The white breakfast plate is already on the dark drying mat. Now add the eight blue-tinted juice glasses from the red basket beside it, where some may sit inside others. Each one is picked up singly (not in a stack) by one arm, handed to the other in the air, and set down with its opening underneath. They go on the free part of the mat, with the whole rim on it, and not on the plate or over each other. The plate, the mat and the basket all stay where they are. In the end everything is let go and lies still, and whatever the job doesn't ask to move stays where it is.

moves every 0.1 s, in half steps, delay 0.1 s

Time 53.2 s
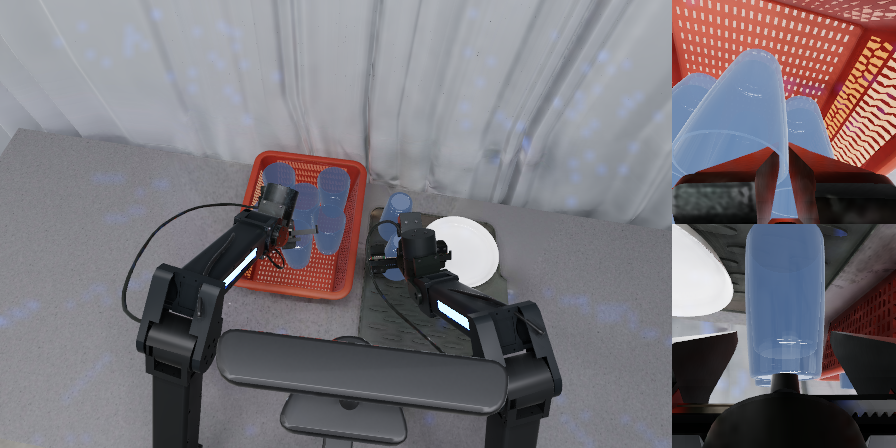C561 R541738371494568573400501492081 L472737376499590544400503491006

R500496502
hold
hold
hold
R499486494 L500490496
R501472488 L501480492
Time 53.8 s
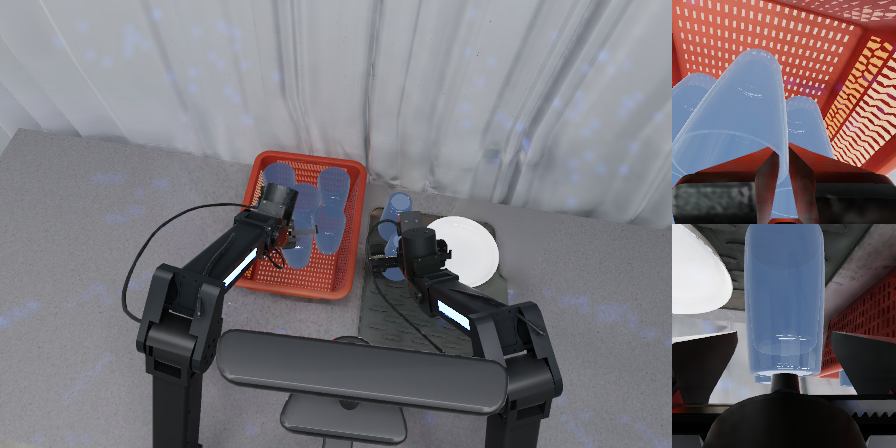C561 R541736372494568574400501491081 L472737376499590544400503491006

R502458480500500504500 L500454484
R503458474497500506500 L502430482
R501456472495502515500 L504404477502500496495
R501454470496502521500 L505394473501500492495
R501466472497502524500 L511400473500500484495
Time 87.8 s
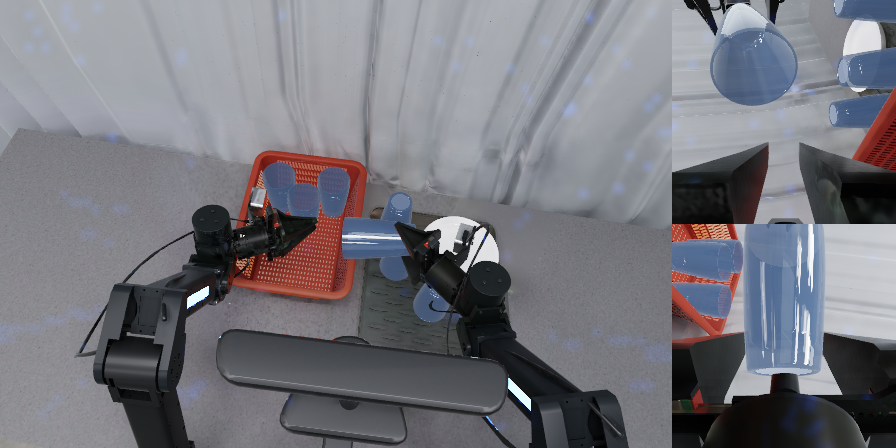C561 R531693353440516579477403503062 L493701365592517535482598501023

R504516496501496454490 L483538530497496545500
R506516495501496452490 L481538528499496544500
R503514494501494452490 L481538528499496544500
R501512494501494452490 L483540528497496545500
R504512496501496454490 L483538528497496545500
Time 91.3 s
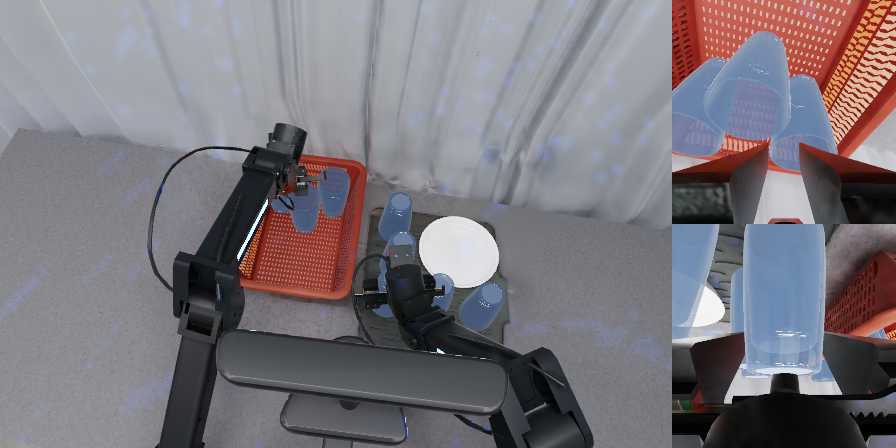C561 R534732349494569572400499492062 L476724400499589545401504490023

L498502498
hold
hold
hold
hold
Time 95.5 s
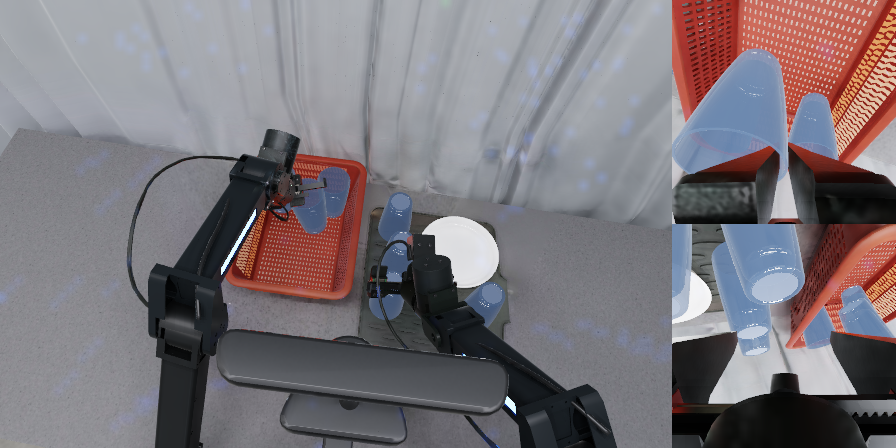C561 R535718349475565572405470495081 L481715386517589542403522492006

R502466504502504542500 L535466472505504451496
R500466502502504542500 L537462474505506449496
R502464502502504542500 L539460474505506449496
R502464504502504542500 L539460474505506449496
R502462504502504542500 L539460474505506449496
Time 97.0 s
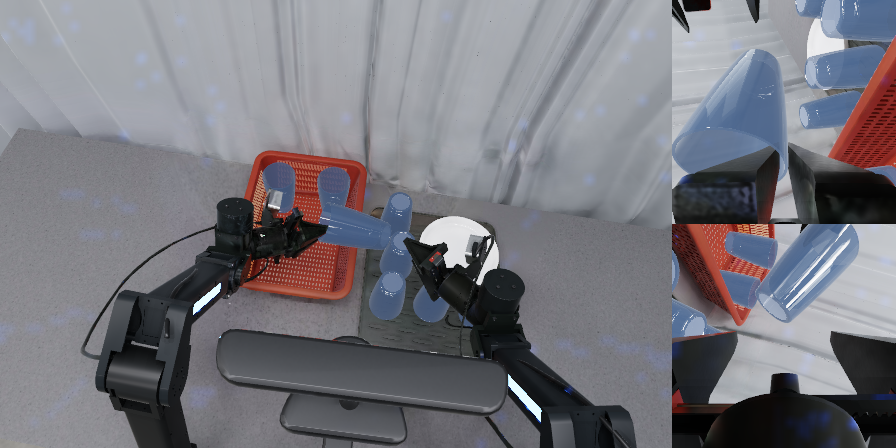C561 R538699349441519578472404502081 L501705363590524537475597497006

R498464504502504538500 L529458471506508457496
R491464507502502534500 L523458473506508463496
R475470515503502528500 L516462480505506473496
R465478516502502520500 L511470487506504481496
R477482512501504512500 L507478493505502489496
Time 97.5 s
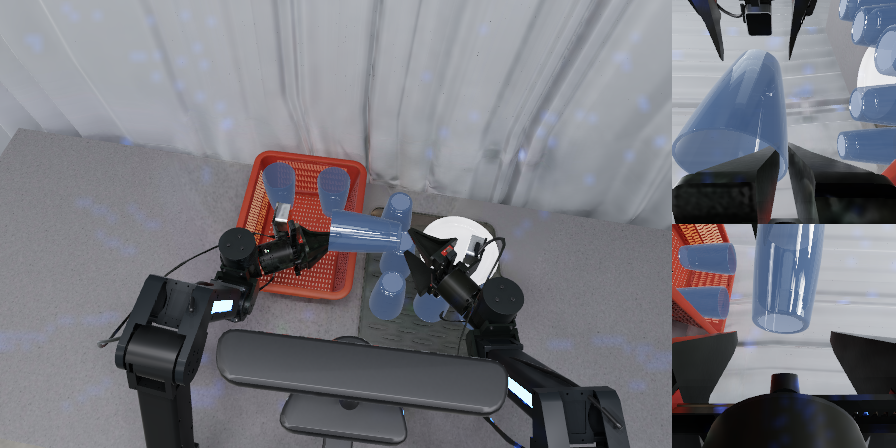C561 R534694350439505579495400503081 L506701358594502534499600498006

R483486514503504506500 L504484498503502494496
R481492514 L502484500
R479492512 L500486500
R483494512502502502500 L500486500
R489498511 L502486500
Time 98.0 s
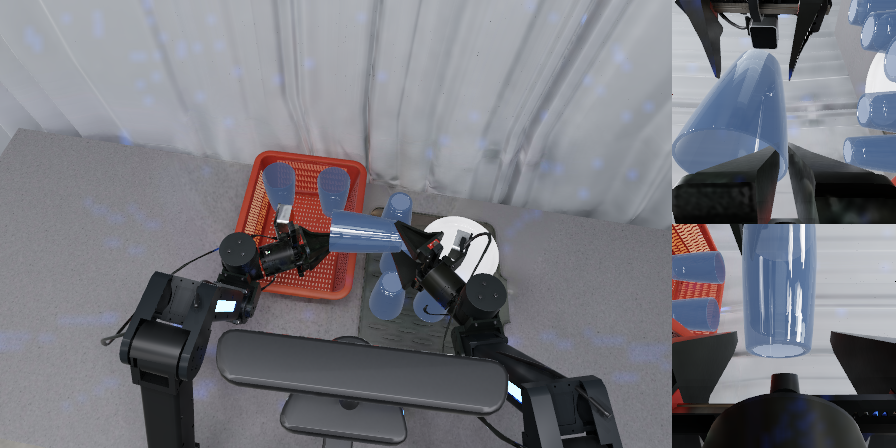C561 R529692352439502579499400502081 L507700357594499534502600498006

R491496509 L502488500
R491494509 L500492500
R489496509 L500496498
R489498509
R493498507
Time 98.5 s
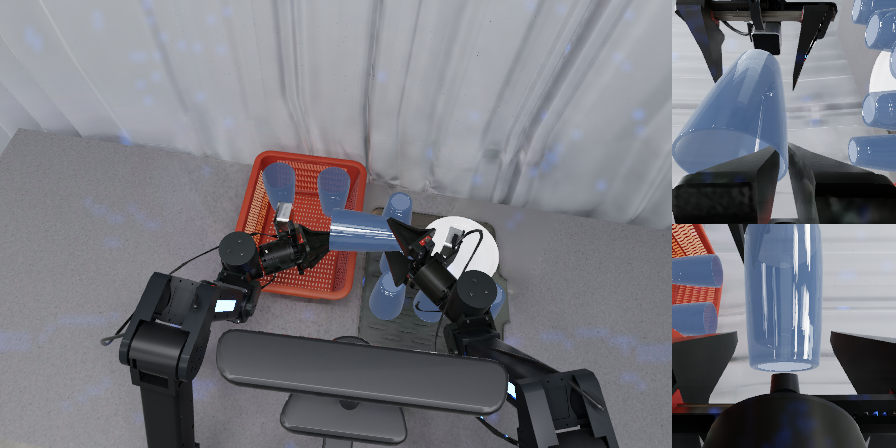C561 R525691353439502579500400502081 L507699357594498533503600499006

R499498506
R503500506
R502500504
R502500504
R502500504
R502498504
hold
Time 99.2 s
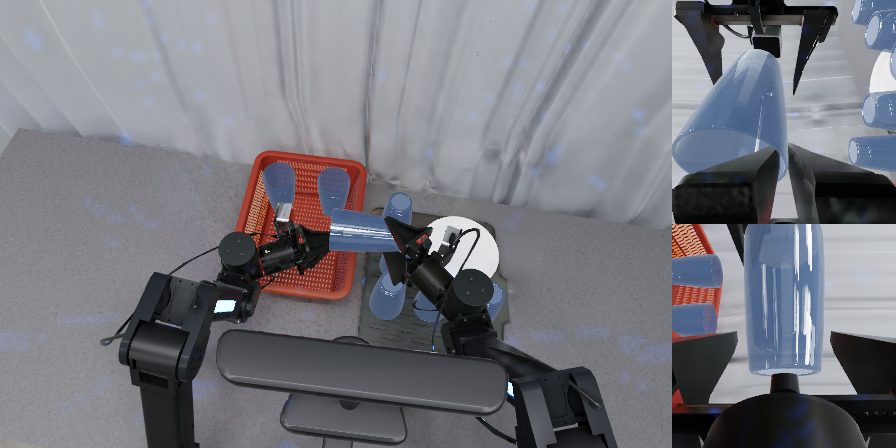C561 R525691354440502580500400502081 L507699357594498533503600499006

hold
hold
hold
R500500500500500500460
R500500500500500500460
R500500500500500500460
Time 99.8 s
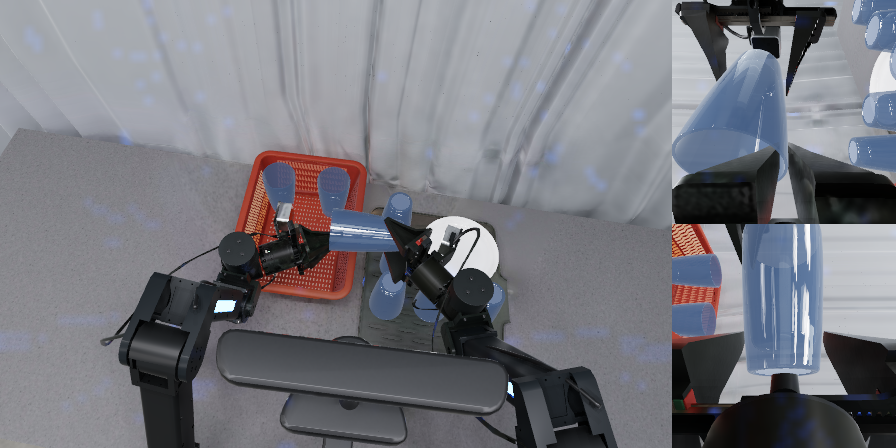C561 R525691354440502580500400502066 L507699357594497533503600499006

R500500500500500500460
R500500500500500500460
R500500500500500500460
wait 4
R504500500 L494500501500500500519
R506500499 L488500501500500500518
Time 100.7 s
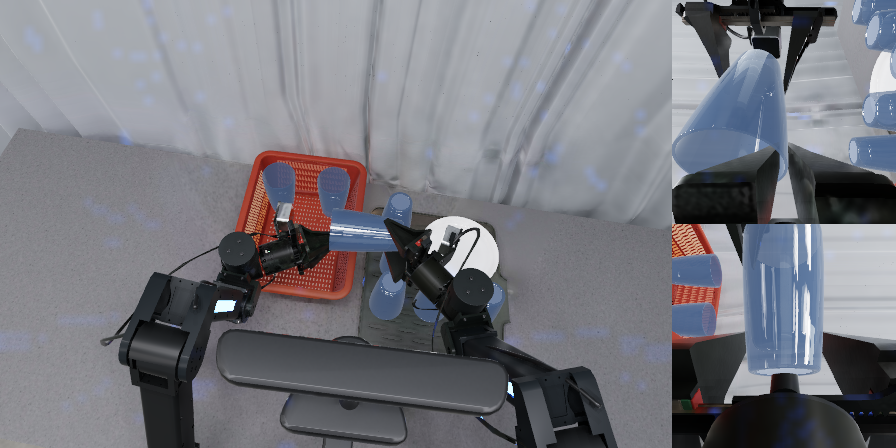C561 R525691354440502580500400502062 L507699357594497533503600500008

R514500495 L474500505500500502513
R523500492502500498490 L459504510498500504500
R532502481501500490490 L452506519501498512500
R539508474500500482490 L453504527504498518500
R540516462499498472490 L467506534507498525500
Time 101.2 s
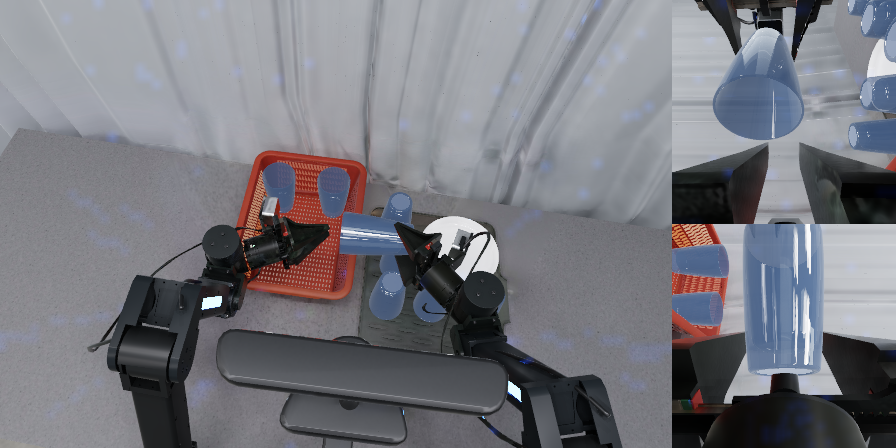C561 R531693352442505581496400503062 L499697360594500534499600502023

R539524452496498464490 L480510538507496531500
R539530446496498458490 L490512541508496535500
R538534444495498456490 L497514547510494539500
R538538444495498454490 L499518548510494541500
R538538444495498454490 L501520546511494543500
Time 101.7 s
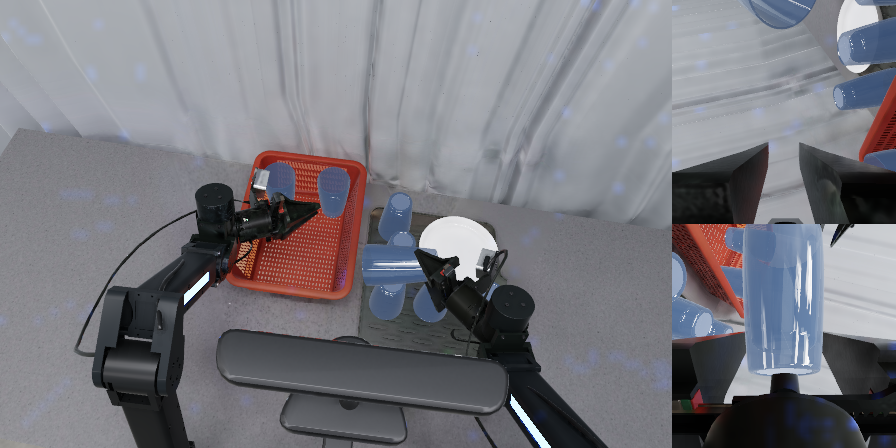C561 R542698341447525581467406507062 L495695371590519538475596512023

R542538443493500454490 L501526546511494543500
R544536443493500452490 L499534546509494543500
R542536443493500452490 L497542547509494543500
R542538443495500454490 L497546547509494543500
R545536451495500454490 L497552549511494543500
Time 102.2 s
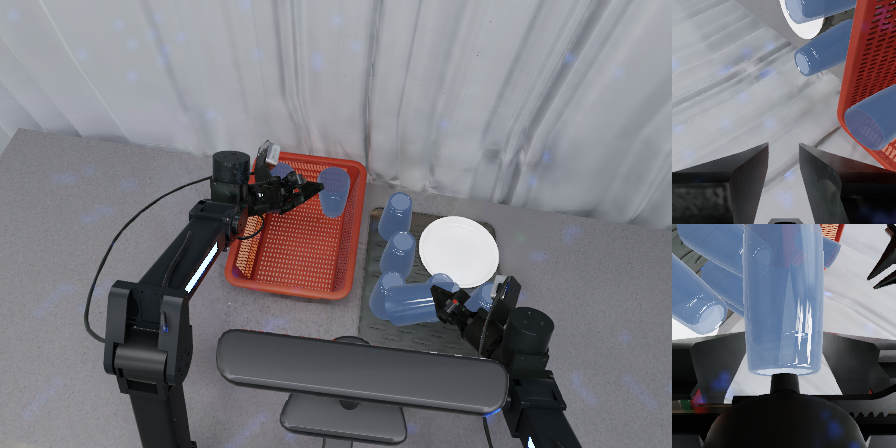C561 R553706326462548579433427513062 L495698384577544546442579521023

R546534459495500454490 L497554549511494543500
R549532469495500454490 L497554549511494543500
R550532477493500454490 L495552549511494543500
R553530486495500454490 L495552549511494543500
R553528490495500454490 L495552549511494543500
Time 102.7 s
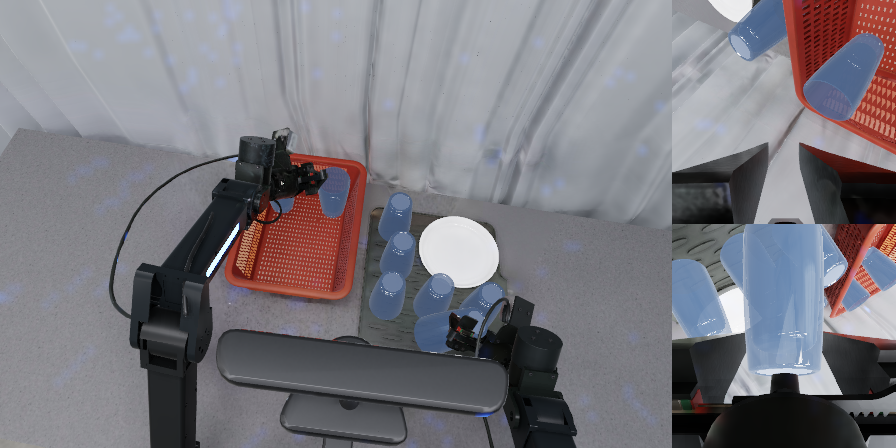C561 R565714319484563576412456517062 L496707397558559556420554526023

R554528494495500454490 L495552547511494543500
R554528496495500454490 L495552547511494543500
R552532497497500456490 L493550547511494543500
R546532501500500462490 L493548545508494539500
R530518503501500476490 L493538527503494528500
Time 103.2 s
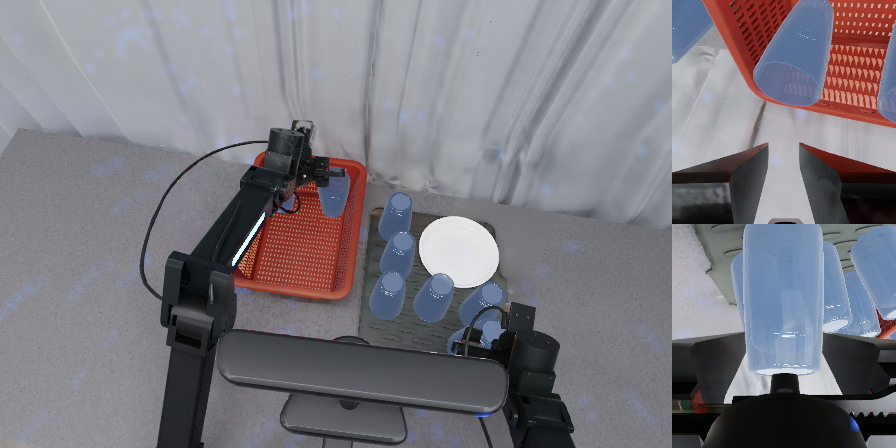C561 R576721317504569572403487519062 L496714408538566564408526528023

R519514506505500485490 L492534517502496522500
R513516507505500489490 L494530517502496520500
R513518505503502490490 L494530517502496518500
R513512507503502492490 L495528511499498514500
R509508507505500493490 L495524509499498512500
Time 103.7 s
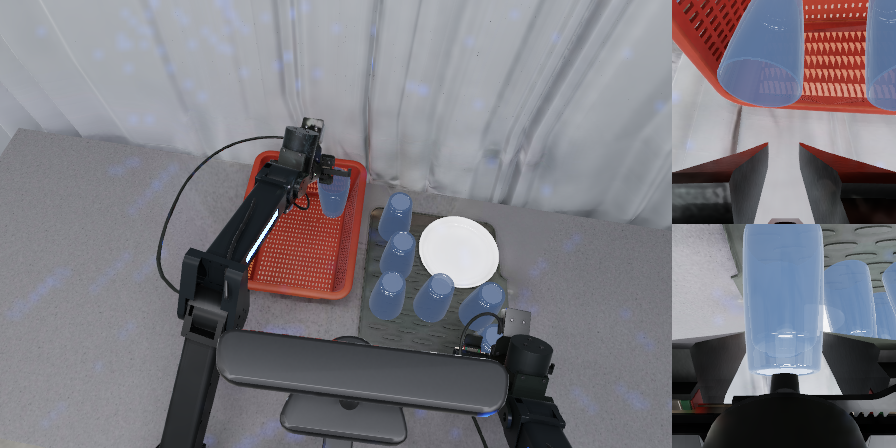C561 R580728317513570571402499519062 L496718414526568569404510526023

R503506506506500497490 L497522506499498510500
R503506506 L496524502497498508500
R503508506 L496524502497498508500
R501508506 L496524502497498508500
R501504506 L496522502497498508500
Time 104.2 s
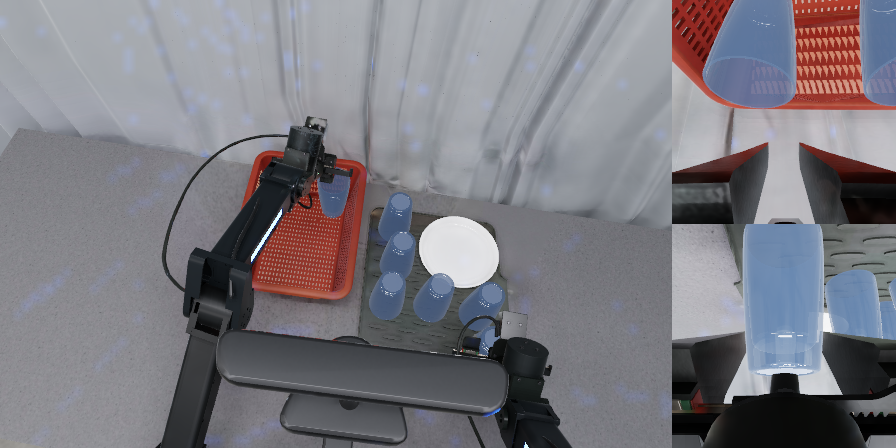C561 R581732317514569571402500519062 L496719415522568570404505526023

R501498506 L498520498497498506500
R501494506 L496520496
R502494504 L498518496
R502494502 L496516498
R500496502 L496516498
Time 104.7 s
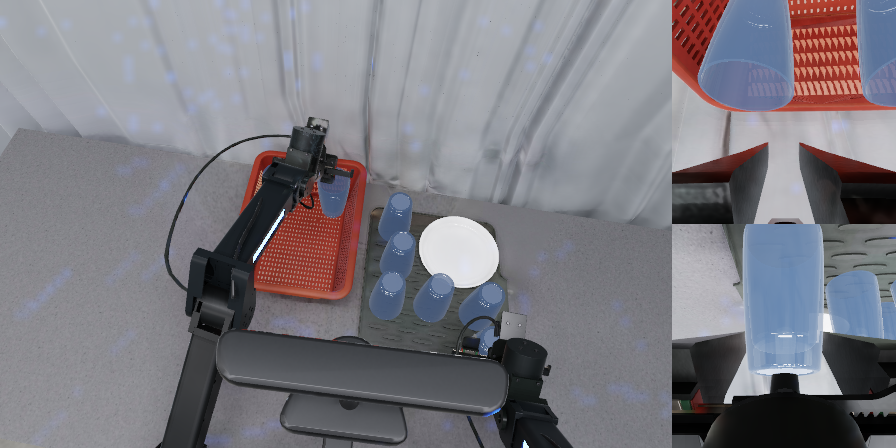C561 R581732317514568572402500519062 L496720416521568570403503525023

L498514496
L498508498
L500506498
hold
hold
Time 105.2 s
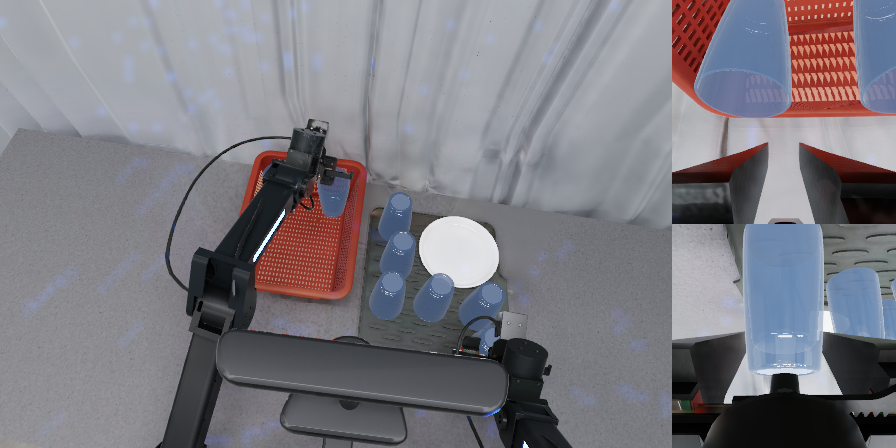C561 R581732317514568572402500519062 L495722415520569569403502525023

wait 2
R500508500 L500520500
R500514500 L500534502
R500514500 L500536502
R500506502 L500520502
R498504502 L500512504
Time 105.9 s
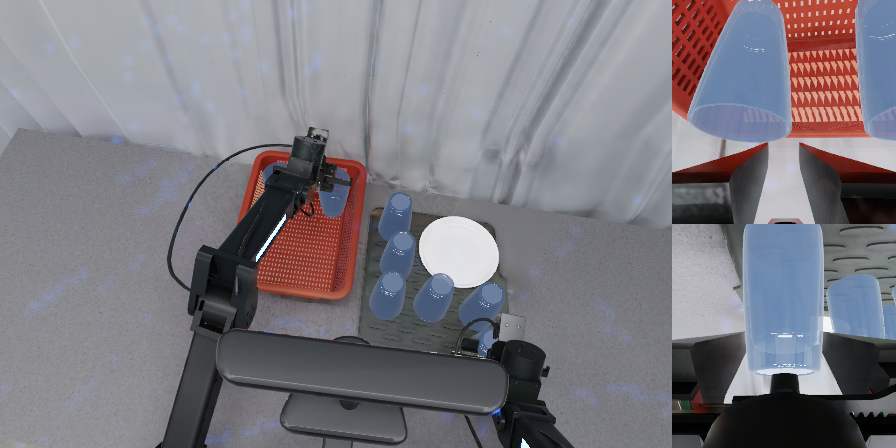C561 R581734317514568572402500519062 L495729415519570569403502525023

R498506502 L500514504
R500508502 L500518502
R502506500 L500518502
R500504500 L500512504
R500506500 L500512504
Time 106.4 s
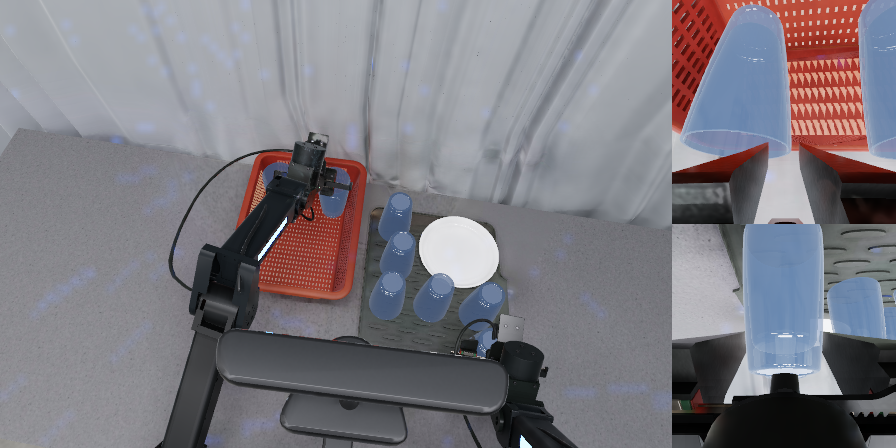C561 R581736317514568572402500519062 L495732415519570569403502525023

R500506502 L500514502
R500504502 L500510500
L500504502
hold
hold
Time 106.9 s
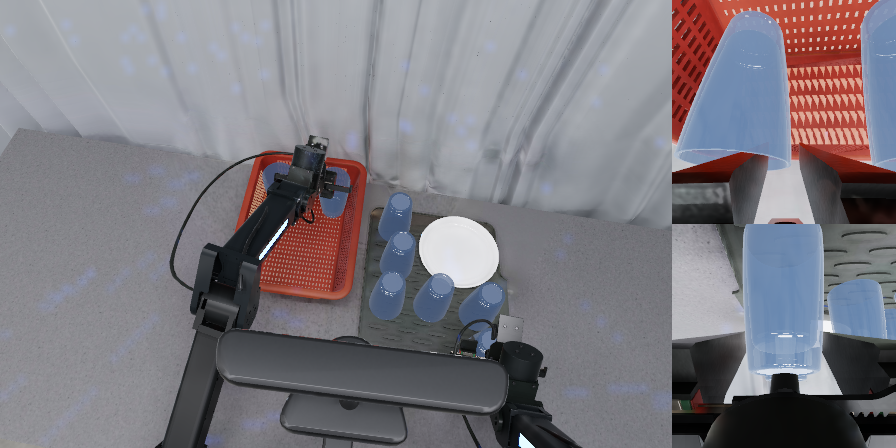C561 R581737318514568572402500519062 L495734415519570569403502525023

hold
R498500498500500498522 L500498502500500498477
R498500498500500498522 L500498500500500498477
R502500500500500498518 L500500498500502500490
R500504498 L500502500500500500492
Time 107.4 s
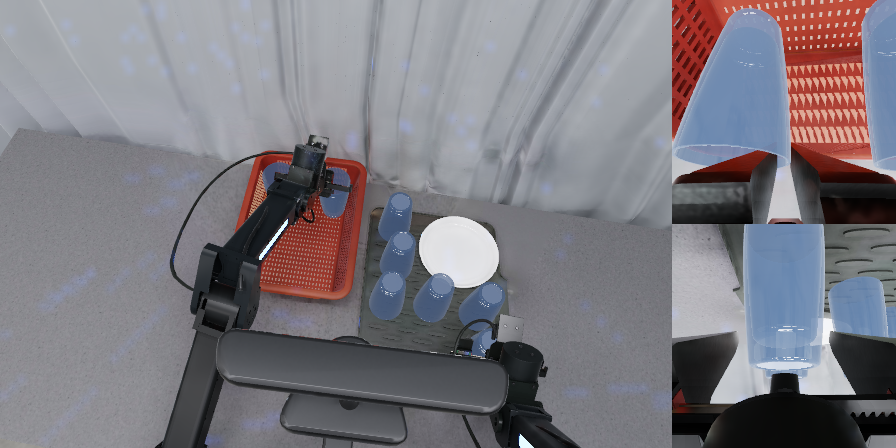C561 R581736318515567573402500519081 L495734415520569570403502525010

R500504498 L500502500500500500492
L500502500498500500492
hold
hold
hold
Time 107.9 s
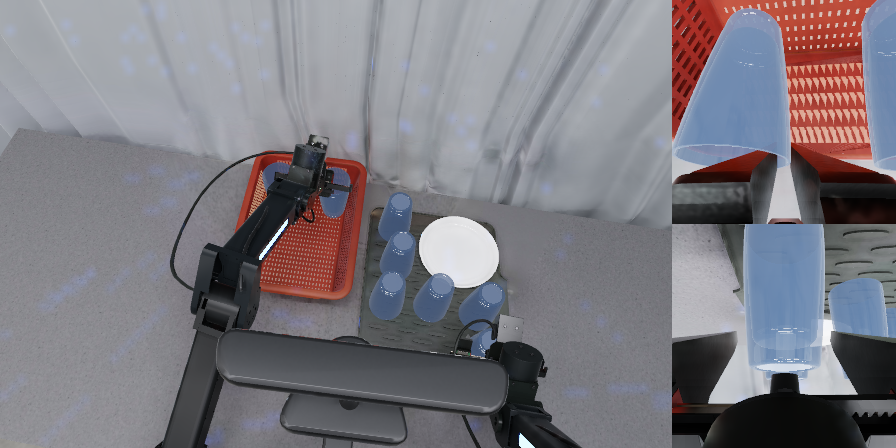C561 R581736318515567573402500519082 L495734416520569569403502525010

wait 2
R500486498 L498490496
R500470498 L497480492
R496458502500500504500 L494456483
R492454503499500508500 L494428481
R485452506500498516500 L496396478505500493493
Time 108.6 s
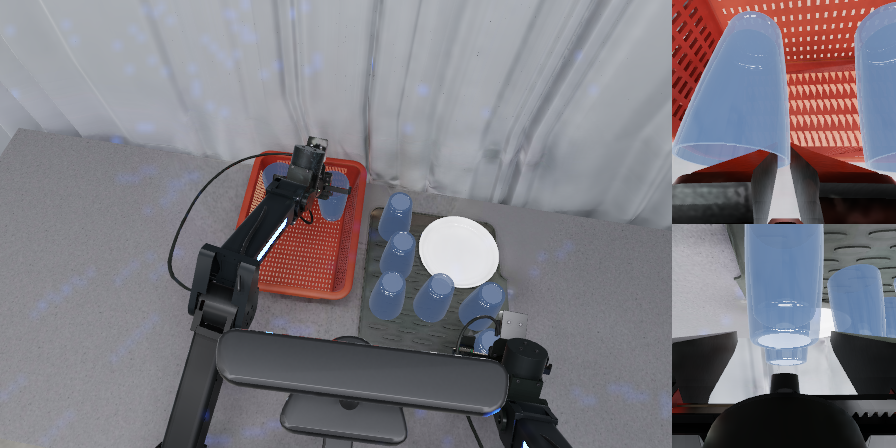C561 R581729318514567573402500519082 L494731412519572566403502525009

R477450508501498524500 L497380472507500489493
R471460513501498530500 L500394466502500482493
R468468517502498534500 L504410463499500476493
R473480513501500526500 L507438473500500480493
R472478517503500530500 L507442473499498472493
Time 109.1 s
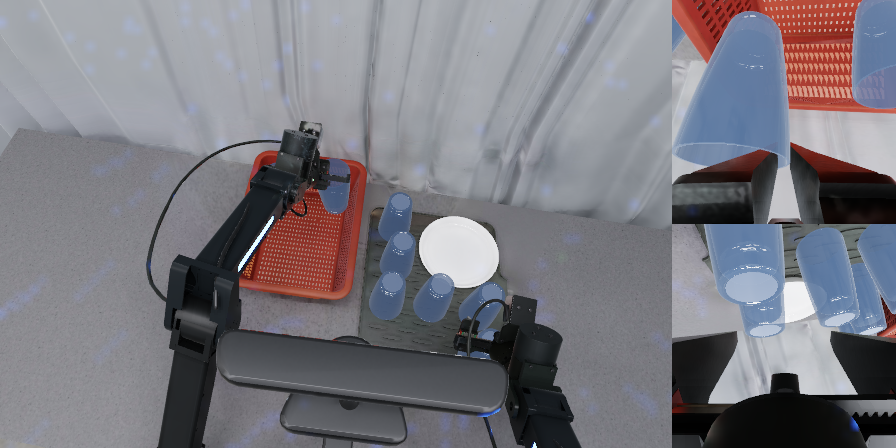C561 R576720322500566575403481517082 L494711404527570567404513525009

R466474522504500536500 L512436465496496464493
R459468526507498544500 L518426458497498454493
R459468526507498544500 L520422460499498452493
R459466528507498544500 L520436460499498450493
R461462530507498544500 L518448458499496450493
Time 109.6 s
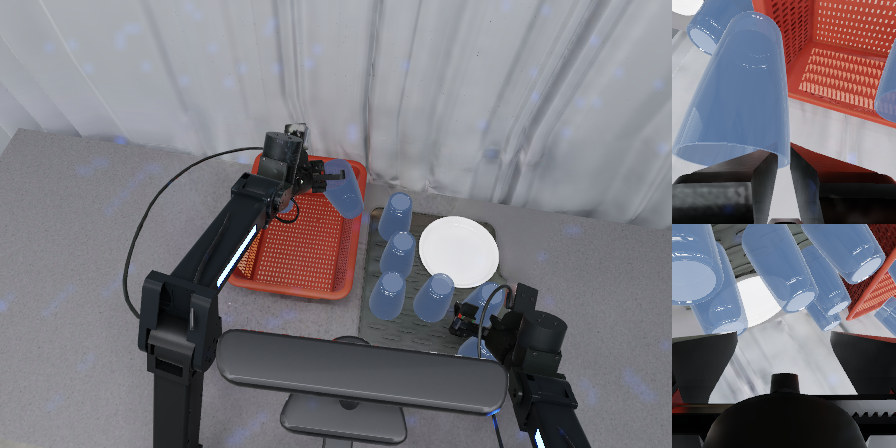C561 R567715327480562576413453516082 L496701393545564563412543519009

R461462530508498541500 L518458458499496450493
R461462530508498541500 L520462460499498450493
R461460530508498541500 L518468462501498450493
R459458530509498543500 L518470462501498452493
R459460530509496543500 L518468460501498452493
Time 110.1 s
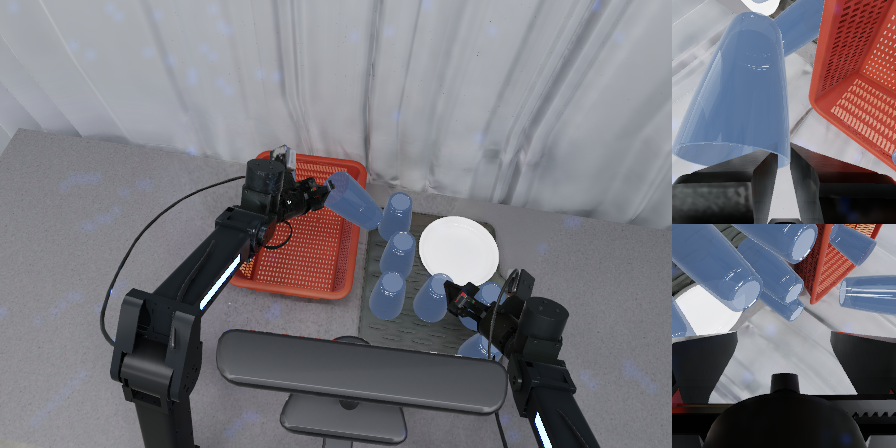C561 R559709334462549579433427513082 L499701382562549561432572511009

R461460530509496543500 L518466460501498450493
R461458530508496541500 L518466460501498450493
R459456528508498541500 L518466460501498450493
R461456528508498541500 L518464458503498449493
R461456528509498543500 L516464458503498449493
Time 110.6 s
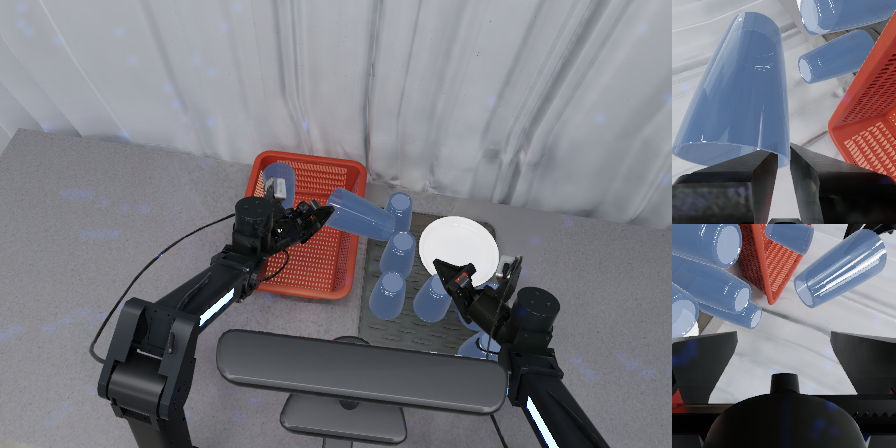C561 R550702341449530580460409508082 L501702371573529562461592502009

R463460526507496544500 L517464456503498451493
R463460526506496542500 L516464456503498451493
R459462526508496537500 L512468463502498458493
R453460527508498535500 L507470469502496462493
R451466527507500527500 L504470481505496471493
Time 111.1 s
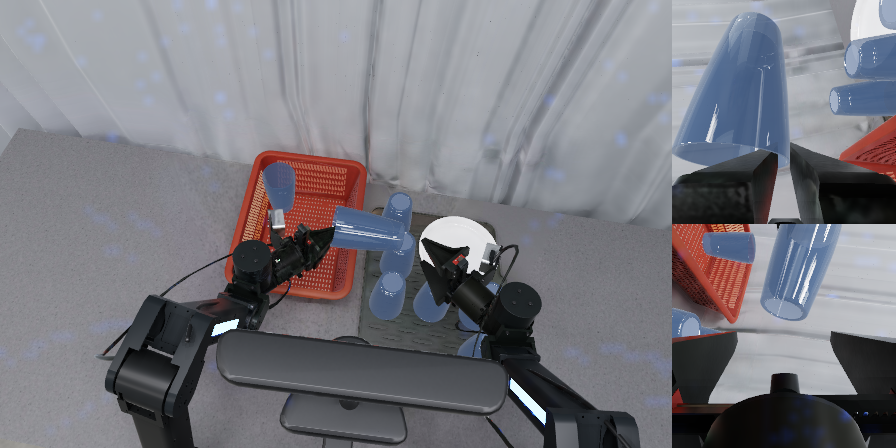C561 R541696347441511580487401504082 L505702361578509562490599497009

R452472525504500520500 L503472488506498481493
R464482520503500514500 L499472494507498487493
R471488515503502508500 L500476496505498493493
R475492513 L500480498506498495493
R475492511 L500480500506500497493
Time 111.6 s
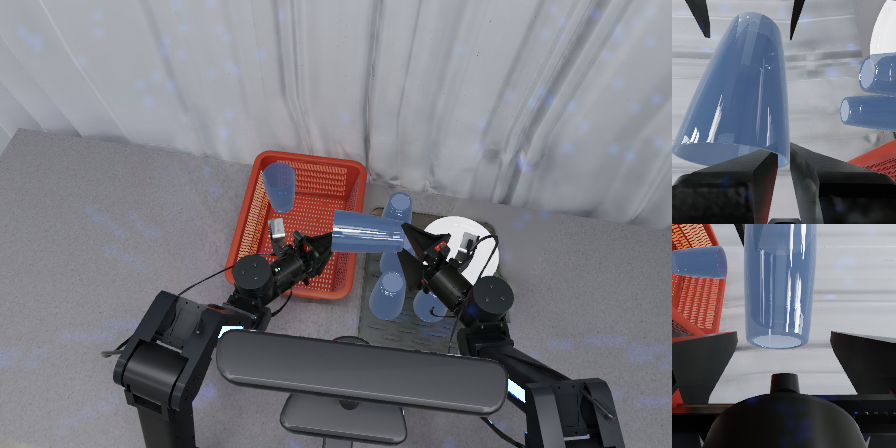C561 R531692352440502580499400502082 L505701359577502563501600496009

R481496510 L498480500508500497493
R485500508 L500480500508500497493
R487502507 L500482500506500497493
R485500506 L500488500
R485500506 L500494500
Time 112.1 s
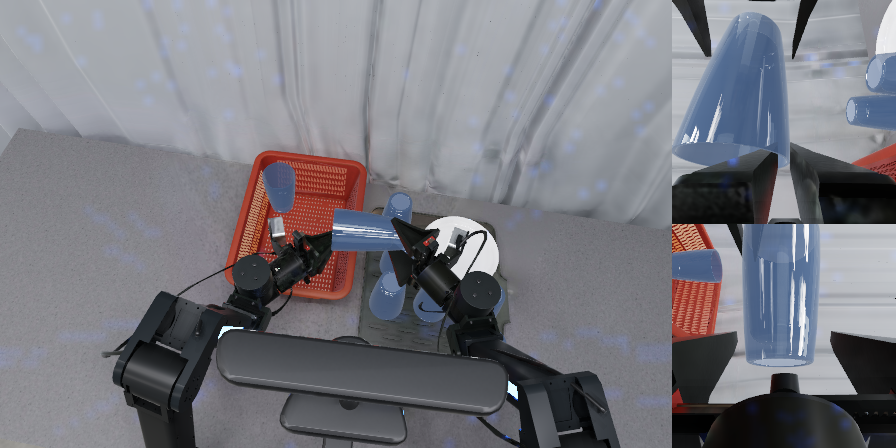C561 R527691353440501580499400501082 L505699359577500563502600498009

R485500506
R490502505
R496502502
hold
hold
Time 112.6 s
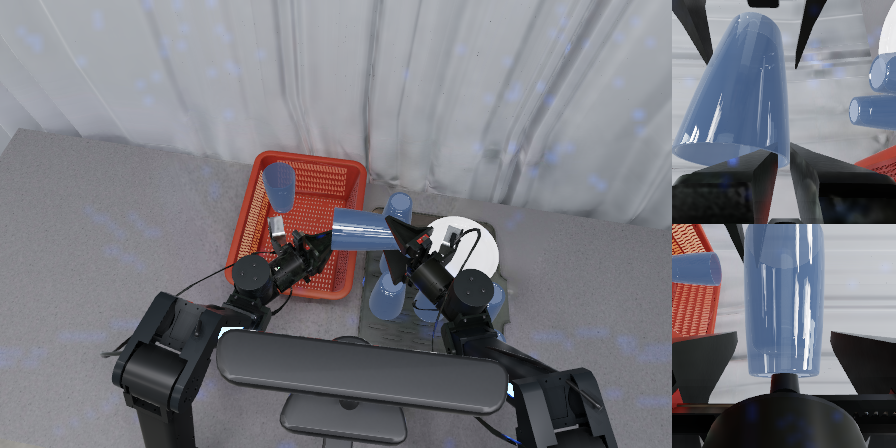C561 R525691354440502580499400501082 L505698359577499563502600499009

hold
R500500502500500502460
R500500502500500502460
R500498500500500502460
R500500500500500500460
R500500500500500500460
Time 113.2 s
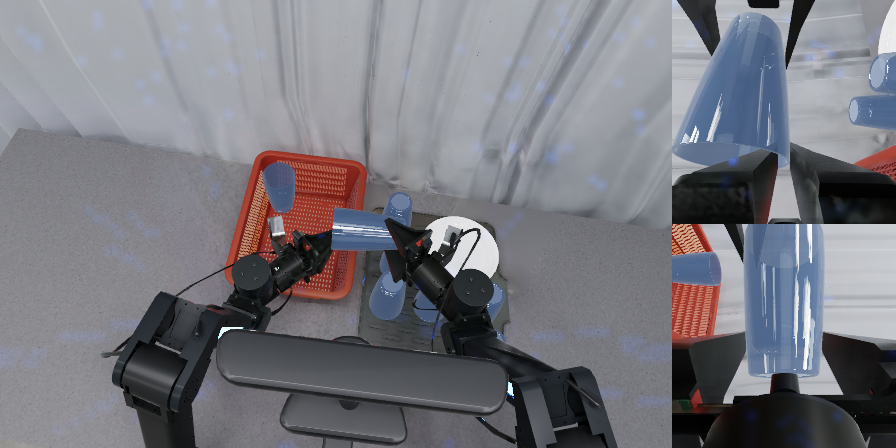C561 R525691354440501580500400501063 L505698359577499563502600499009

R500500500500500500460
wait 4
R502500500 L494500501500500500516
R504500500 L490500501500500500516
R514500497 L472502503500500502512
R521498494502498498490 L456510507
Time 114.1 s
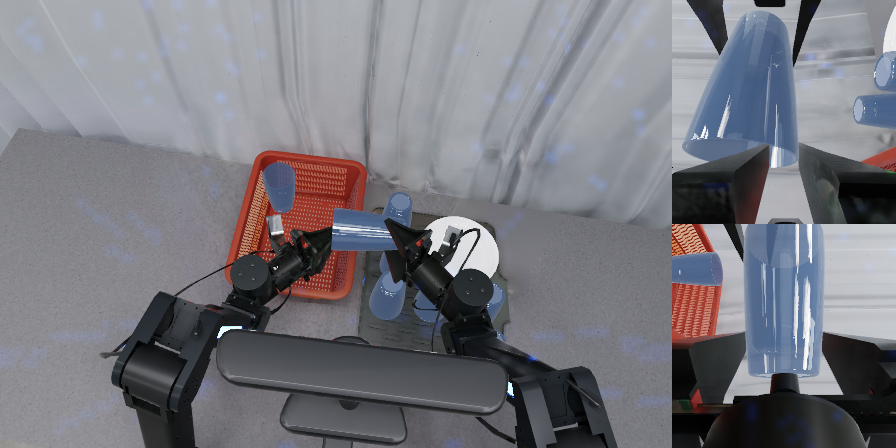C561 R525692354440502580500400502063 L504697359577498563503600500022

R531498489501498490490 L445514516499502512500
R532498483502498482490 L444518522500504520500
R528504475501496472490 L453526531501506530500
R525510471500496464490 L462534536502506536500
R523514467500496458490 L470540539502508540500
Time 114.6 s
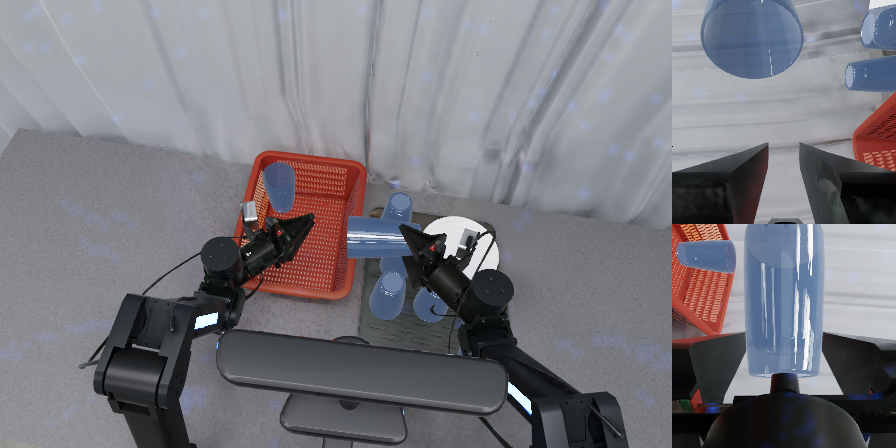C561 R533692350441512580485401504063 L491698367578506563489599504023

R523516467501496454490 L474542543503508544500
R523516465501496452490 L476544543503508546500
R523516467501498452490 L476548543503508546500
R523512469501498452490 L476548541503508546500
R525512471501498452490 L474548541501508546500
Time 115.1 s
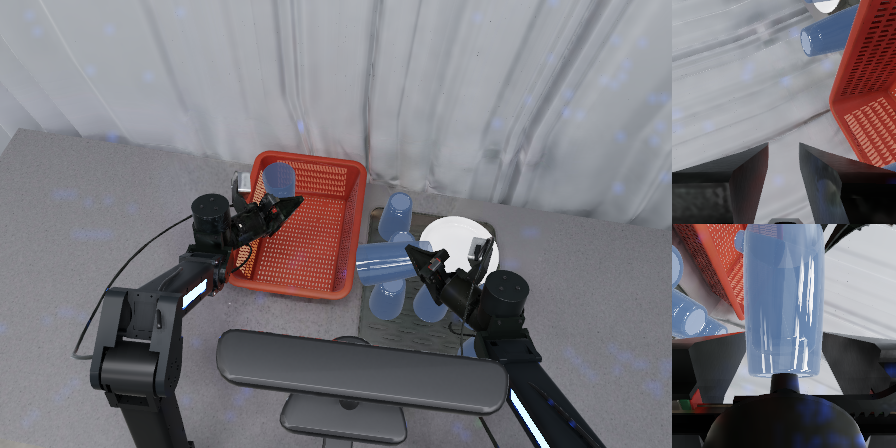C561 R538695343447532578454411505063 L485702379576525561461591512023

R525510469501498450490 L472546543501506546500
R527510469501498450490 L470548543503506546500
R527510469501498452490 L470548541503506546500
R525510469501496452490 L470546541503506546500
R523516469501496452490 L470544541501506546500
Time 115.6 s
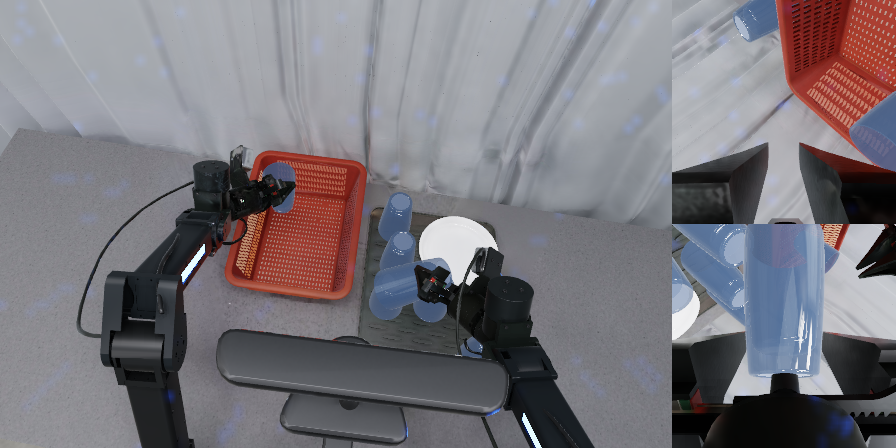C561 R546698334464552577422437506063 L479708393565547560431570520023

R525522471501496452490 L470544539501506546500
R527538471501498454490 L468546540501506546500
R527554469499498454490 L468546540501506546500
R525560473499498454490 L472544535501506544500
R524560477501498456490 L473542533500506542500
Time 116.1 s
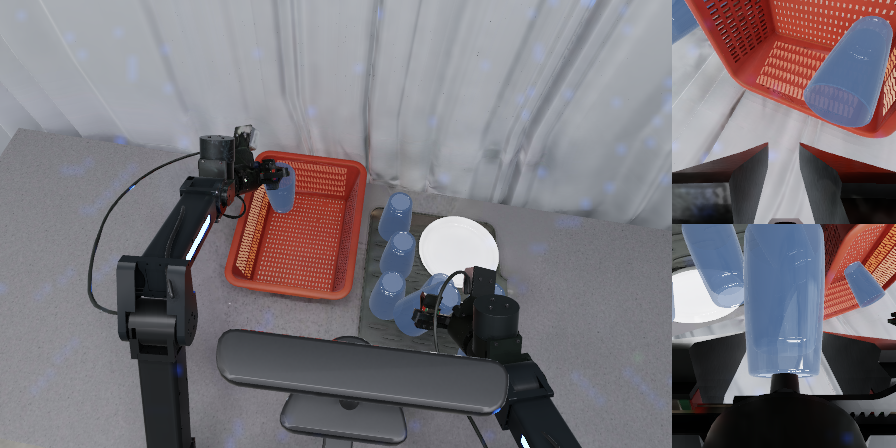C561 R551709326483565574405470505063 L472714406548562562413541526023

R519538488505498469490 L480536520497506530500
R517538492505498473490 L482536518497506530500
R513544493505498475490 L480536522497506532500
R513542493504500477490 L482534520497504528500
R510534497506500483490 L483534512494504523500
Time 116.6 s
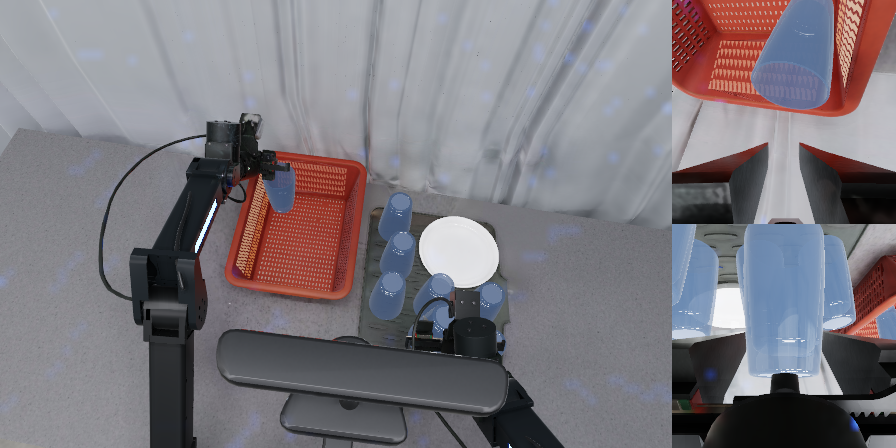C561 R555722322497569573400492503063 L467717414534569564407519530023

R506524503509500489490 L487530509496504521500
R506522503505500491490 L488528505496504517500
R504516504505500493490 L492528503495504515500
R502508504505500493490 L494526499493502511500
R500506504506500495490 L496524496493502509500
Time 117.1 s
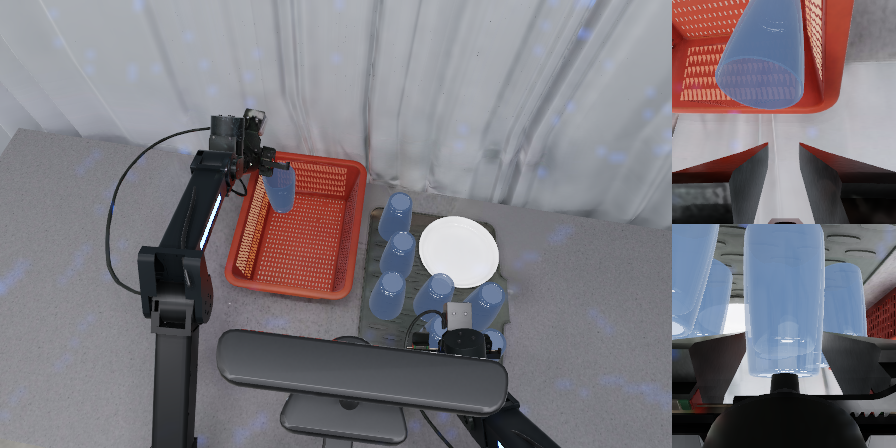C561 R556729321501568573400499502063 L465719418528571565406508532023

R503506506 L497522494493502509500
R503508506 L498524496493502509500
R503506506 L498524496493502507500
R501506506 L495524494493502507500
R500504504 L495522494493502507500
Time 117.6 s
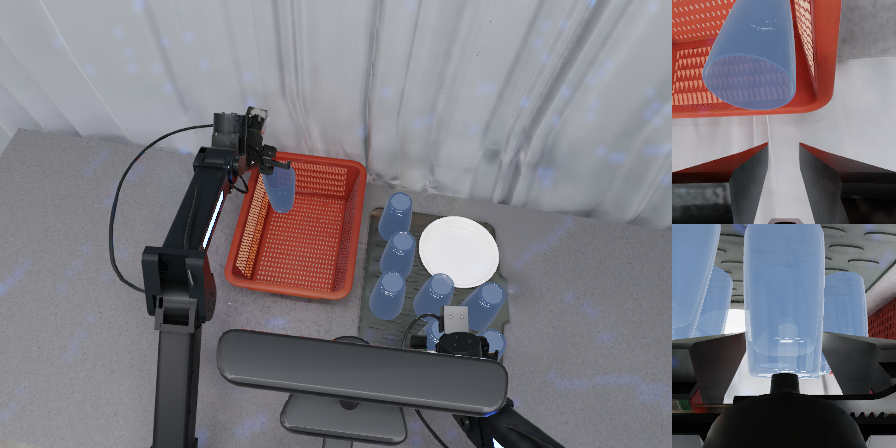C561 R556732321501567574400500502063 L465720419525572565405504532023

R502498504 L497522492494502505500
R502494504 L499522490492502503500
R501494506 L499520490492502503500
R502494504 L499516490494502503500
R502494504 L499520488492500503500
